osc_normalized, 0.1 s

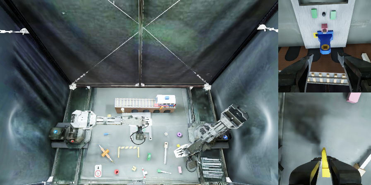R -107 -294 48, 7 2 -100, -32 95 0, 9. L 72 -7 153, 24 -4 -97, 0 100 -4, 44. Camera -228 7 1228, 44 0 -90, 0 -100 0

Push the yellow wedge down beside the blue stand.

[-0.006, 0.018, 0.014, 0.019, -0.014, 0.027, 1.00, -0.045, -0.004, 0.023, -0.015, 0.009, -0.016, -0.43]
